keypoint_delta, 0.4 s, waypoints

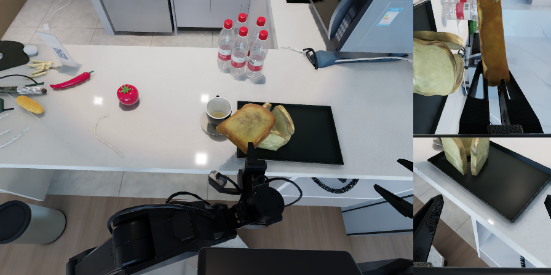R 451 508 150, -59 26 76, 79 0 61, 101. L 113 515 232, 3 7 100, -1 -100 7, 10. Camera 693, 0 89 45, 100 0 0

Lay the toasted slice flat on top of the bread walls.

R500500500496500497503500503 L558517531509492499509483502
